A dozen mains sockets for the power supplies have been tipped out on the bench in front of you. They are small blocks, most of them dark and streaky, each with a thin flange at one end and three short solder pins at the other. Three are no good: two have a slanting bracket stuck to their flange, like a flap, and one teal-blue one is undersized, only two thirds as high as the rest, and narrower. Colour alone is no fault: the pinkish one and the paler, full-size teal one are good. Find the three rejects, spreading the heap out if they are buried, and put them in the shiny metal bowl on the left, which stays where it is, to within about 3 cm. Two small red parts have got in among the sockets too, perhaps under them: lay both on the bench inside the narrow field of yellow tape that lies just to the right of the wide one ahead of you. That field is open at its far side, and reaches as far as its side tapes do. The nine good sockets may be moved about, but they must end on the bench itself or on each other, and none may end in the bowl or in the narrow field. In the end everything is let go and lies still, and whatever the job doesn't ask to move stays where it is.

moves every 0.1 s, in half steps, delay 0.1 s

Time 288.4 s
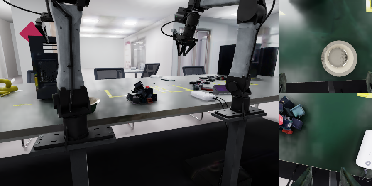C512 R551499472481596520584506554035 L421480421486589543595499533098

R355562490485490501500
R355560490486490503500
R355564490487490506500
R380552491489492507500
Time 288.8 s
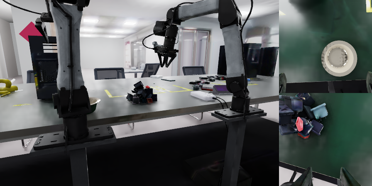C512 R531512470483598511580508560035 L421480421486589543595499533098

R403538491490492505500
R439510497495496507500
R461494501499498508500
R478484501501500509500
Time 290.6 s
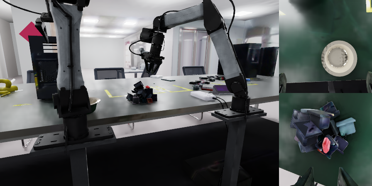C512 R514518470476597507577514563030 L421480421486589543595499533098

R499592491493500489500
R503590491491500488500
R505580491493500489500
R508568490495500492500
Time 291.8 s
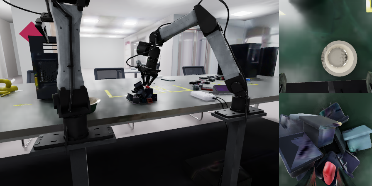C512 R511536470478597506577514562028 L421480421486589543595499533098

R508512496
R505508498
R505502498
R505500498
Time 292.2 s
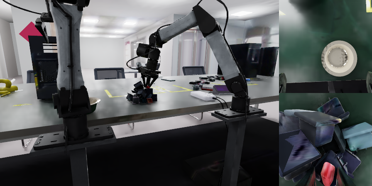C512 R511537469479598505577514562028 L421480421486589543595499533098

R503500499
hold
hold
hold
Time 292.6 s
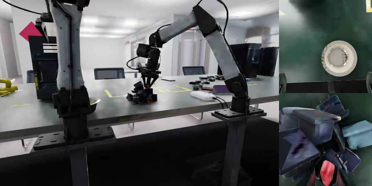C512 R511537469480598504577513562028 L421480421486589543595499533098

R500504500
R499508502
R500508500
R499506502
R497504501501500503473
R497502503501500503473
R497502501501500503486
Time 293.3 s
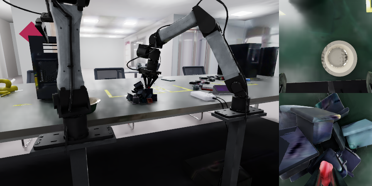C512 R512538469480598504577513562015 L421480421486589543595499533098

R497500501501500503486
R497500501502500501486
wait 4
R500470500
R500438500
R501412509
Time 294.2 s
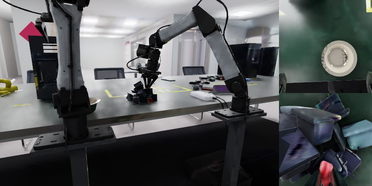C512 R512538468481598503577513562015 L421480421486589543595499533098

R496394524507500509490
R518422562513504511490 L526512510500506500464
R548458590515504512490 L550526520498514499464
R584480622518506509490 L590544533497522501484
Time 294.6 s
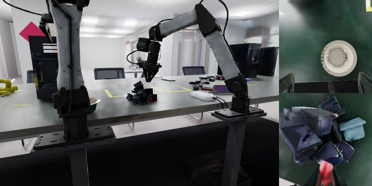C512 R514530473481598504578513561015 L424483423488590543596499529063

R600490634521504507490 L615550540499526502500
R607494632521502507490 L630556541499528502500
R606492630521500506490 L628560540497526501500
R607494628521498506490 L624566540497524503500
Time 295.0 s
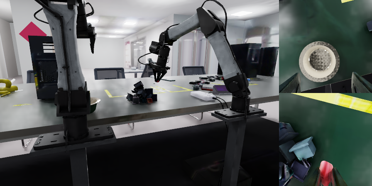C512 R531533497478596515582510556015 L447493432498590543600499506063

R604502629519498505490 L623568542497524503500
R604516629518498502490 L620578544493524502500
R600526630516498504490 L620584544492524504500
R593516636518498504490 L620586544492522504500
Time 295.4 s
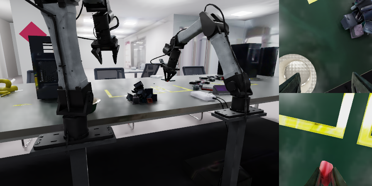C512 R548536515478595524585506553015 L467504439505590542599500489063

R591504642521498507490 L618588543494520504500
R592500644523498508490 L615590542495520502500
R595504643521498507490 L612590538495518502500
R582508621519496507490 L590576528495516502500
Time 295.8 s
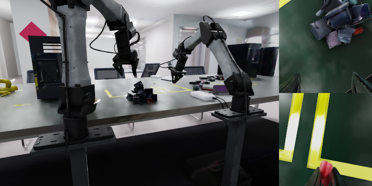C512 R564542538477592533587504550015 L489519448510591539597500474063

R568512601517496506490 L570558523497512503500
R537526562511494504490 L538524518
R515540540509494505490 L521500514
R505540521507494505490 L512484515507498498500
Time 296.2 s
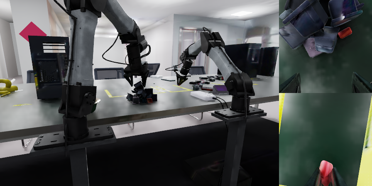C512 R575550553476589539587501549015 L498530449511594534594501467063

R502542507503496503490 L510482514507498498500
R503532497 L510482514507498498500
R506522496 L510482514507500498500
R506510500 L509486512
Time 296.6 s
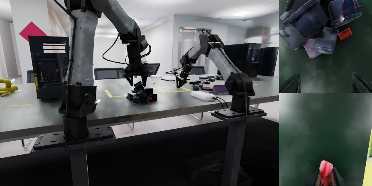C512 R575554554476588541587501550015 L499530450511593535594501467063

R506504502 L504492506
R504504499 L503498503
R504504499
R502504501
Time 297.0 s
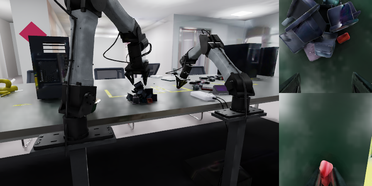C512 R575554554475588541587501550015 L500528451512592536594501467063

R502504501
R504502501
R506498502
R506496502
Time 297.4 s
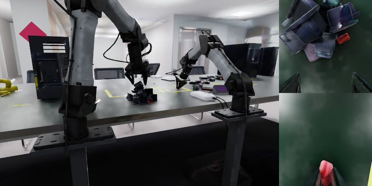C512 R574555553474588540586502551015 L500528451512592537594501467063

R503496503
R501496503
R499496502
R499496502
R499496502
R499496502
R499496502
R499496502
R499496502
R499496502
R499496502
R499496502
R499496502
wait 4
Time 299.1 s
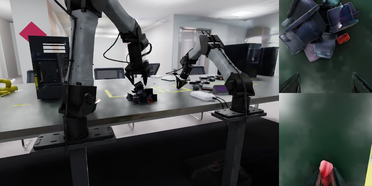C512 R575555554474588540586502551015 L500528451512592536594501467063

R500498500500500500518 L521500514491490501460
R500500500500500500518 L540502530483480505460
R500478500500500500514 L558508545475468506482
R500460500 L562516552470458506500
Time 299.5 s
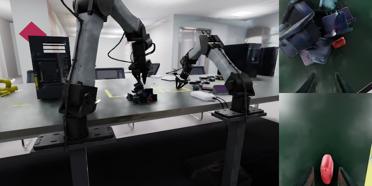C512 R575555553474588539586502551031 L505528454508595530596501471023

R499430504 L544522561475458504500
R500406506 L527528561482464502500
R499406508506500500500 L504530553485472501500
R498414512508500501500 L496532547485478501500
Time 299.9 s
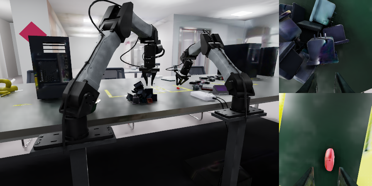C512 R575546553475589537586504551031 L513532464500599517599502487023

R499446508506500500500 L487522531490484498500
R500470506 L486514516494488498500
R500492500 L484504503496492499540
R501496498 L483500500496494499540
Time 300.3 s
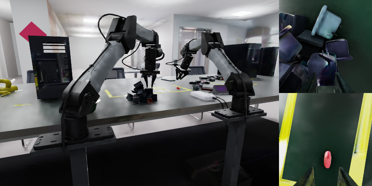C512 R575538554474588539586502551031 L513535469498599513600503493034

R501496498 L480504497496496499540
R501496498 L475504497494496498536
R501496498 L476504496494496500523
R501496498 L477502492494496500506
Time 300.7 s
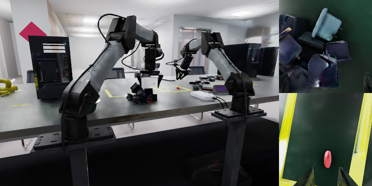C512 R575538554474588539586502551031 L513536470499599514600502494094

R501496498 L482502491
R501496498 L484502490
R501496498 L484502490
R501496498 L484502490
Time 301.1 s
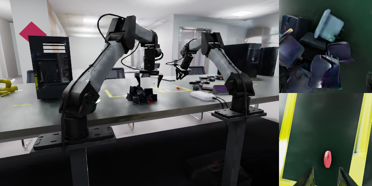C512 R575538554474588539586502551031 L512536470499599514600502495097

R501496498 L484502490
R501496498 L489496494
R500496500 L495494496
R500494500 L496490499
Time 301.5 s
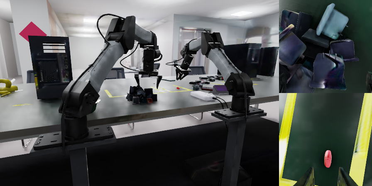C512 R575538554474589539586503551031 L511537469499599511600502496097

R500492500 L496492501
R500494500 L497492501
R499492502 L497492501
R499492502 L500494500
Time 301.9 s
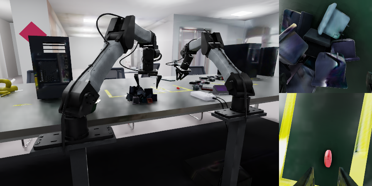C512 R575539554474589539586503551031 L511537469499599511600501496097

R501492503 L502496501
R501492503 L502496501
R499494502 L502496501
R499494502 L502496501
L502496501
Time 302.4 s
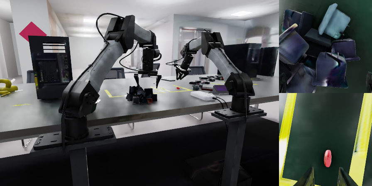C512 R575538554475588539586502551031 L510536469499599511600501496097

hold
hold
hold
hold
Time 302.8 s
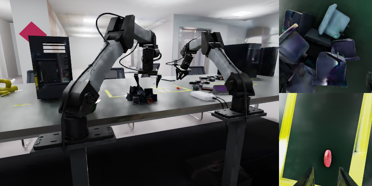C512 R575538554475588539586502551031 L510536469499599511600501496097

hold
hold
L506506500502508501460
L511510500502512501460
L510524497500512500479
